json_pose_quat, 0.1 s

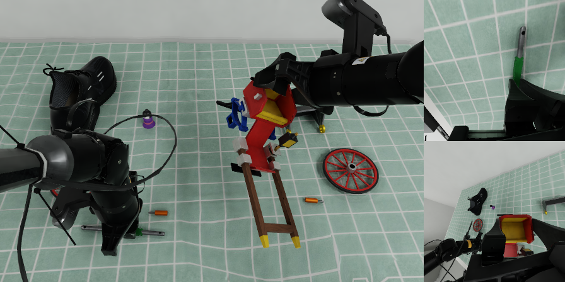R 400 -57 232, 58 56 -59, 18 -79 -58, 72. L 269 194 14, -2 -2 -100, 100 -9 -1, 12. Camera 12 52 577, 63 -1 -77, -1 -100 1
{"right": {"position": [0.400, -0.057, 0.232], "rotation": [0.321, -0.891, 0.012, -0.321], "gripper": 0.072}, "left": {"position": [0.269, 0.194, 0.014], "rotation": [0.001, 0.740, 0.673, -0.012], "gripper": 0.012}}

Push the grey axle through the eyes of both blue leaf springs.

{"right": {"rotation": [0.321, -0.891, 0.011, -0.321], "gripper": 0.032}, "left": {"position": [0.268, 0.195, 0.013], "rotation": [-0.001, 0.740, 0.673, -0.013], "gripper": 0.024}}
